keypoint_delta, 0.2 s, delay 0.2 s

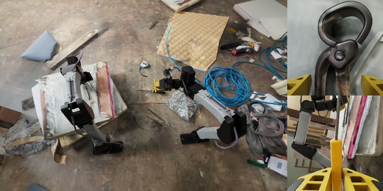R 88 615 360, -99 16 1, 16 95 25, 11. L -412 731 459, -20 93 31, 85 1 53, 58. Camera 902, 1 90 43, 100 -1 0

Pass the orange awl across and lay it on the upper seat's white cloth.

R431517510501493492495474480 L512445469499482531491490527
